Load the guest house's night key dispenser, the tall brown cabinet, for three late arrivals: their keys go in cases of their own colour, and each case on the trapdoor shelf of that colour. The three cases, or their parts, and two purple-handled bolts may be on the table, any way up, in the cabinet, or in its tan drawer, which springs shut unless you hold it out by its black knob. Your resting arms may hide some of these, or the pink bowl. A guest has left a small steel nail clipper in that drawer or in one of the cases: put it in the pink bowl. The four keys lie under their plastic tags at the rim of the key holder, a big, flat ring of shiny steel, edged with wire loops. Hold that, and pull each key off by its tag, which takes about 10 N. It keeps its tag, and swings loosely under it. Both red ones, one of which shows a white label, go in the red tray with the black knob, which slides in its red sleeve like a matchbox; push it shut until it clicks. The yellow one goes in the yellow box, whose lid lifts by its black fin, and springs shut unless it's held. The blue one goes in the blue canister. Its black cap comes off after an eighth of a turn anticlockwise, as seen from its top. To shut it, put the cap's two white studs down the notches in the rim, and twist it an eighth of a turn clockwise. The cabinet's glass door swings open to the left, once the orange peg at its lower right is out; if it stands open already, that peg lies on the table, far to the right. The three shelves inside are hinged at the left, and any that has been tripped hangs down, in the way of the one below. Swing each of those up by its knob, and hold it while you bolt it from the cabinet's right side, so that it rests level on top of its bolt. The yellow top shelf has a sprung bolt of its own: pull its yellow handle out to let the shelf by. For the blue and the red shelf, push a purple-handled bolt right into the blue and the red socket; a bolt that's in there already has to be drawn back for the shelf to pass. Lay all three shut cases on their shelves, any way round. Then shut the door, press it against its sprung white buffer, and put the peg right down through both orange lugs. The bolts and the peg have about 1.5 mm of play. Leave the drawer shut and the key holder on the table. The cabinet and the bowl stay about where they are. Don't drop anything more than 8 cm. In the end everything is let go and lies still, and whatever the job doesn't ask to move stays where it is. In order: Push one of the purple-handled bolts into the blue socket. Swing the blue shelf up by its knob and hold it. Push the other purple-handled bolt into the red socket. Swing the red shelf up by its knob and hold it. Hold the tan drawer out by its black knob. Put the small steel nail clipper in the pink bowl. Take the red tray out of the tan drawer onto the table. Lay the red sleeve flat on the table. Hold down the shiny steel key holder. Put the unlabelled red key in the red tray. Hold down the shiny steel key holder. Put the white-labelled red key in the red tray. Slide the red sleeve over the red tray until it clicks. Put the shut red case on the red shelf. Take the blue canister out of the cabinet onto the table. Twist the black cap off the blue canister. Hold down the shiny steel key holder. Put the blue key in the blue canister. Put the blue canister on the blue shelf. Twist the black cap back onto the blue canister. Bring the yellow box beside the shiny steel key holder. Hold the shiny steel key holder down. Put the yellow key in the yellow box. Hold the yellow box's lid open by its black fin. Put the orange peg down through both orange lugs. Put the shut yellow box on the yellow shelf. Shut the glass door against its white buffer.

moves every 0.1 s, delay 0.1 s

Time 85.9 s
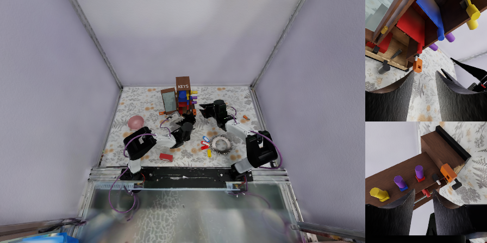C559 R527698400466550580505585448035 L507700388500506600569427504040

R504500501 L483504505500493503500
R504500501 L483504505500493503500
R504500501 L484503506500493503500
R504500501 L484503506500493503500
R504500501 L484503506500493503500
R503500501 L484503506500493503500
R502500501 L484503506500493503500
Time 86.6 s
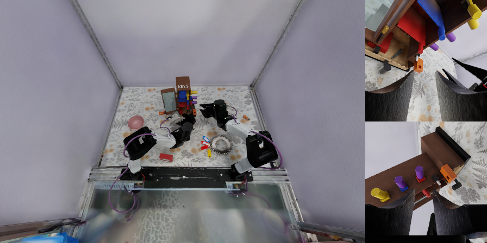C559 R527698400467550580505585448035 L506700388499506600569428505040

L486503505500494502500
L490503503500496502500
L495503500
L498502500
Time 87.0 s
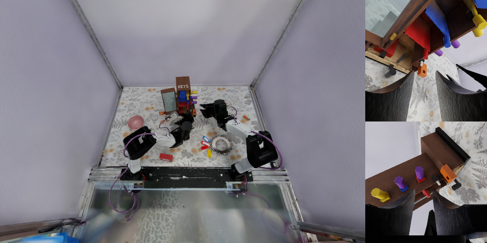C559 R528698400467550580505585448035 L503700390494506600569428508040

hold
hold
hold
hold
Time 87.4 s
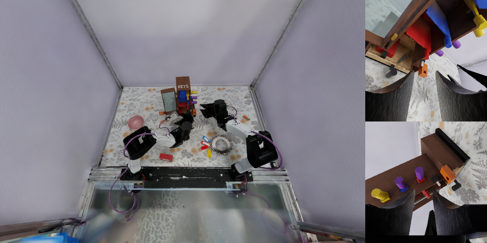C559 R528698400468550580505585448035 L503700390494506600570429508040

L497500497496505506488
L495500495493510511488
L495499492490515515491
L498497489489519517500
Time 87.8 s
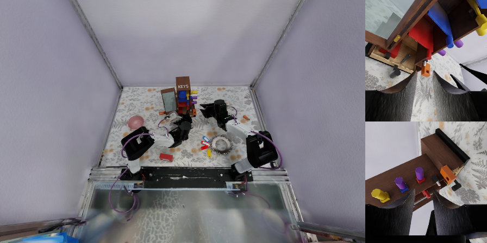C559 R528698400468550580505585448035 L501700389496508600573432508029

R490510495503500500508 L503500489489519517500
R480520490505500499508 L506505489489518517500
R472529485507500499506 L508507490489517516500
R472526486506499499500 L508507492491514513500
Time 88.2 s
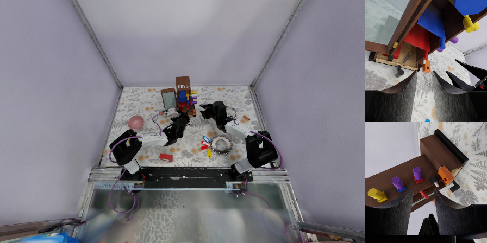C559 R526701398469549581506586450043 L499696387508515598581442502028

R474526490507501500500 L508502492492514511500
R476527492508503501500 L508496493493514509500
R473531489509503501500 L507493492493514509500
R476527489507503501500 L508490494495512507500
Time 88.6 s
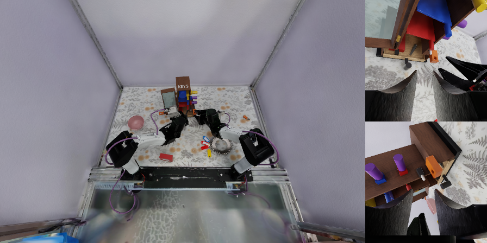C559 R518710393468546583510589455043 L498700385516525595588453498028

R477523490508503502500 L508490493494513507500
R478520491510504503500 L507492493494513508500
R475526488510504503500 L506492492493514509500
R479525487507503502500 L506491493494512507500
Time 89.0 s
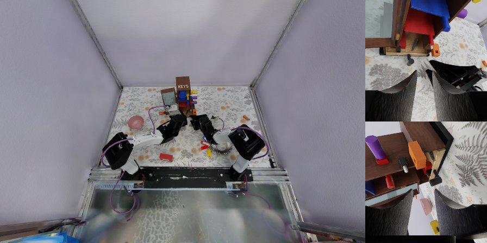C559 R510718389469541586513591461043 L498699383522533592592461492028

R479516502508503504500 L506490491493515509500
R479505516509504506500 L506491490492516511500
R482502519508503506500 L506491491493515510500
R485497514506502505500 L505491489492516511500
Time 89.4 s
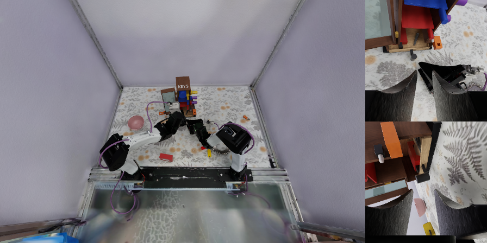C559 R504726388470537588513593465043 L497699381528542587594469485028

R491492507505501505500 L504493486490518513500
R493493504504501504500 L502494485488520515500
R493496502502500503500 L502495484487521516500
R493498502 L500497482486522517500
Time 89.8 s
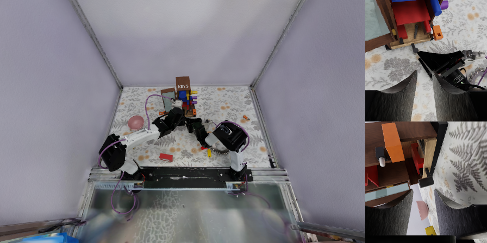C559 R502725390471533590511594468043 L496698378533553578594480474028

R493499501 L499501479486523518500
R494500501 L499504479485522518500
R494500501 L499507481486520518500
R494500500 L499509483487517515500
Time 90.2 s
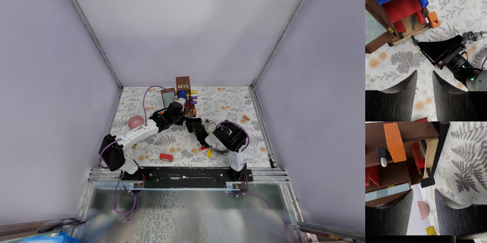C559 R502725390471533590510594469043 L495695374537565566590491458028

R496502499 L499508484488515513500
R497504498500500501500 L499506485489514512500
R499507496499500500500 L500503487489513511500
R500507496 L501502490491512509500
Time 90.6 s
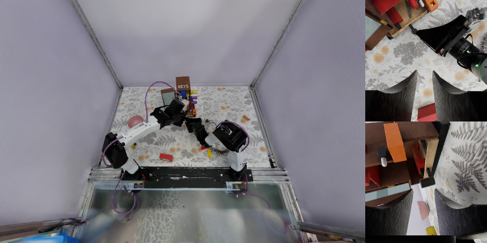C559 R502725390471533590510594469043 L493696371535575555585499447028

R500508496 L502502492492508506500
R500508496 L502503494494505503500
R499507496 L504503496495503501500
R499508496 L505501498496502500500
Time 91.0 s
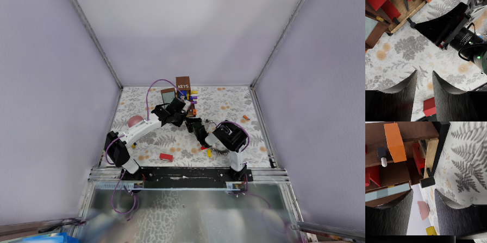C559 R502725390471533590510594469043 L492696369534580550581502442028

R500508496 L506500499497502499500
R500507496 L506500500497502499500
R500507496 L507500500497502499500
R499507496 L507500500497501499500
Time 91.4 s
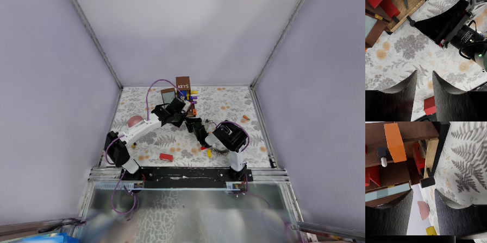C559 R502725390471533590510594469043 L492697368533581549581502441028

R499508496 L508499500497501499500
R500507496 L508499500498501499500
R500507496 L508499500498501498500
R499508496 L508499500498501498500
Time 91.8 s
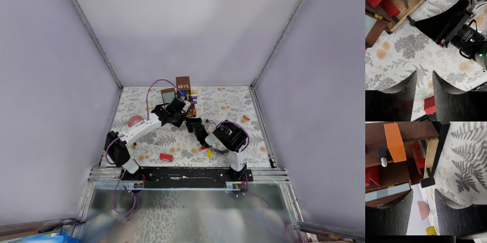C559 R502725390471533590510594469043 L492697368533581549581502441028

R500508496 L508499500498501498500
R500508496 L508499500498501498500
R499507496 L508499500498501498500
R499507496 L508499500498502498500
R500507496 L508499500498502498500
R500508496 L508499500
R500508496 L507499501
R499507496 L507499501
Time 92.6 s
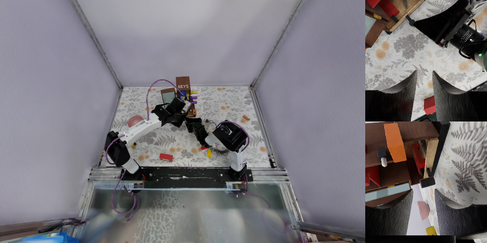C559 R502725390471533590510594469043 L492697368533581548581502441028

R500507496 L507499501
R500508496 L507499501
R500508496 L507499501
R499507496 L507499501
R499507496 L506499501
R499507496 L503499500
R500508496 L502499499
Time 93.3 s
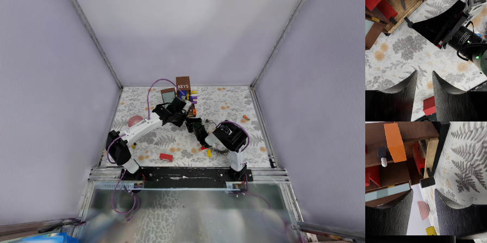C559 R502725390471533590510594469043 L493697369534581547580501440028

R499508496
R500507496
R500507496
R499507496
R499507496
R499507496
R499507496
R499507496
R500507496
R501507497
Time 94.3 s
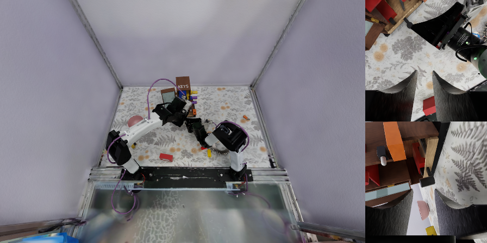C559 R502725390471533590510594469043 L493697369535581547580500440028

R501504499
hold
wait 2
R498500510501500501500
R495498521501501502500
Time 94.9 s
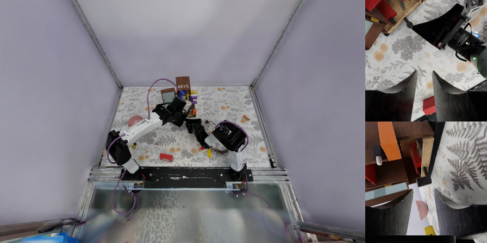C559 R502727389471534589511594468043 L493697369535581547580500440028

R493500527
R490498530502500502500
R492497522
R494499512
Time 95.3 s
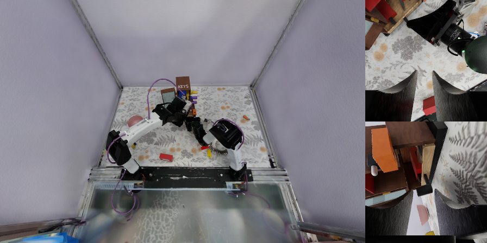C559 R501728395472533590509594468043 L493697369535581547580500440028

R495496506500497501460
R495494505501497501460
R496496505500497500468
R496496505500498500468
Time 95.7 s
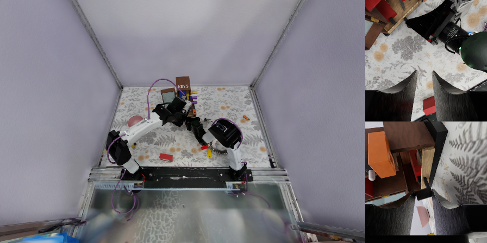C559 R500729396472533590509595469033 L493697369535581547580500440028

R496496505500498500468
R496496505
R495496505
R497498490500496500490
R498501475500495499490
R499502468500494499490
R501502461500494499490
R501502458500494498490
R501502455500494498490
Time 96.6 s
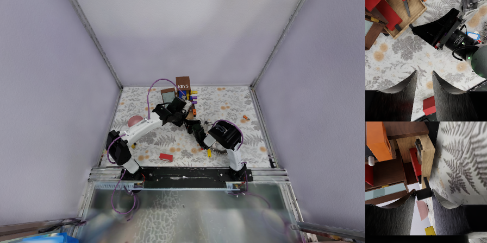C559 R501729388469531590507595470033 L493697369535581547580500440028

R500502453501493498490
R500502456501493497490
R499502461501493497490
R498502467501494497490
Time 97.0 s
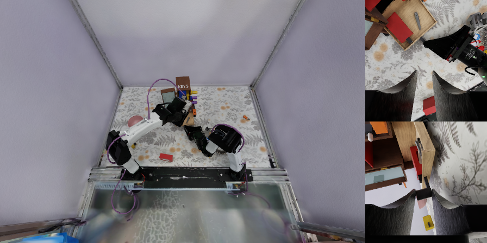C559 R502729376466529589507596472033 L493697369535581547580500440028

R498502477500495496490
R498502480500495496490
R498502481500495496490
R497502479500494496490
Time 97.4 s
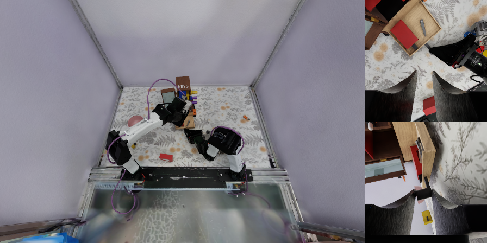C559 R502729370465528589507596473033 L493697369535581547580500440028

R497502480500494496490
R497502482500494496490
R497502483500494496490
R497502483500494496490
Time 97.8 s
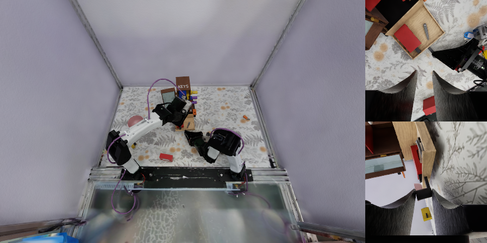C559 R502729366464527589507596473033 L493697369535581547580500440028

R496502484500494496490
R496502487500494496490
R496502489500495496490
R496502491500495496490
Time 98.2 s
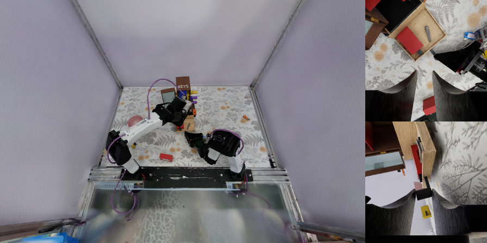C559 R502729364463527589507596474033 L493697369535581547580500440028

R496502491500495496490
R495502492500494496490
R495502492500494496490
R495502492500495496490
R496502492500495496490
R496502492500495496490
R496502492500494496490
R496502492500494496490
R495502492500494496490
R496502492500495496490
R496502492500495496490
R496502492500495496490
R496502492500495496490
R496502492500495496490
R495502492500495496490
R496502492500495496490
R496502492500495496490
R495502492500494496490
R495502492500495496490
R495502492499495496490
R495502492500495496490
R495502492500494496490
R498502495499495496490 L509511502498499501500
R500502496499495496490 L519522504497500502500
R501502498499495496490 L524527506496500503500
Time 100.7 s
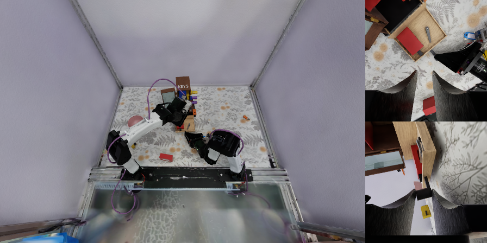C559 R502729364463527589507596474032 L494698369534582546580500440028

R501502498500495496490 L524534510496500503500
R500502496500495495490 L521533515497499502500
R500502496500495495490 L517525516
R500502496500496495490 L514524520
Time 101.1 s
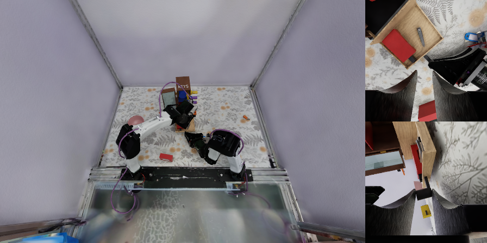C559 R502729364463527589507596474032 L501709370530587540579500439028

R500502496500496495490 L511521521501498498500
R500502496500496495490 L509519523
R500502496500495495490 L506518522
R500502496500495495490 L504515520
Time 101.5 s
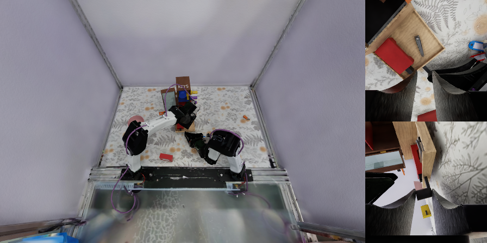C559 R502729364463527589507596474032 L504717374529587539580500440028

R500502496500496495490 L503511517
R500502496500496495490 L503509514
R500502496500496495490 L502509511
R500502496500496495490 L501510510
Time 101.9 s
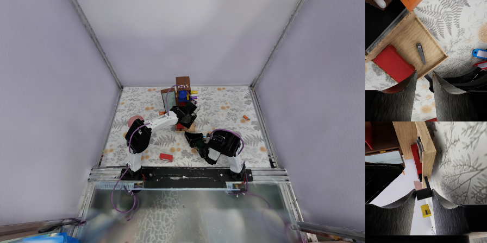C559 R502729364462527589507596473032 L505721377530587540580500440028

R500502496500496495490 L500511510
R499502496500496495490 L499513509
R499502496500496495490 L497512508
R499502496500497496490 L496509507
